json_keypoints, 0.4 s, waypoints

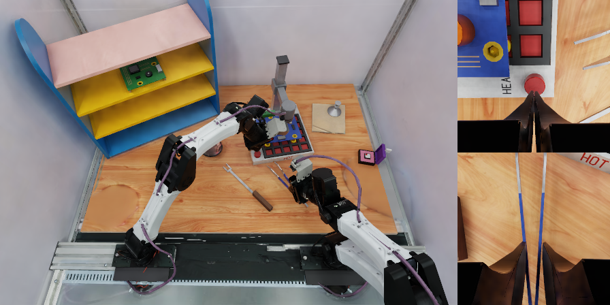R 229 -195 58, 68 45 -58, 54 -84 -1, 19. L 380 -79 76, 9 -49 -87, -98 -18 0, 0. Camera -180 -12 966, 52 4 -85, 2 -100 -4
{"right": {"points": [147.4, -248.3, 127.4, 218.7, -178.3, 58.1, 239.9, -211.0, 57.9]}, "left": {"points": [369.7, -20.4, 180.0, 370.4, -81.0, 76.0, 390.1, -77.5, 76.0]}}

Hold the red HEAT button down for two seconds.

{"right": {"points": [147.4, -248.9, 127.9, 219.1, -179.1, 59.1, 239.2, -209.5, 58.9]}, "left": {"points": [369.3, -19.5, 180.7, 370.3, -80.2, 76.7, 389.9, -76.5, 76.7]}}
